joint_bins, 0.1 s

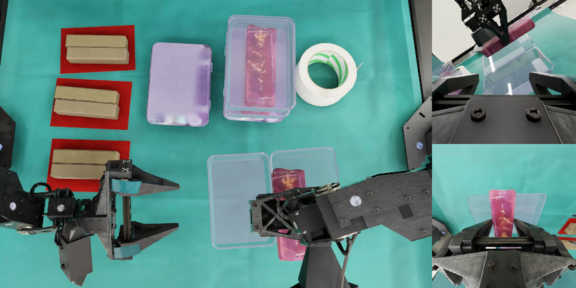R joints 19 7 20 -1 63 -72, -123 -127 97, 0 -1 -100, -5 100 -1, 54. L joints -34 15 56 -38 -65 44, -115 65 106, 4 -99 -16, -85 5 -53, 64. Camera -134 10 680, 21 -3 -98, 0 -100 3

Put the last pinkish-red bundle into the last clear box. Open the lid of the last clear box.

124 135 118 128 131 125 155 129 128 128 129 132 120 253
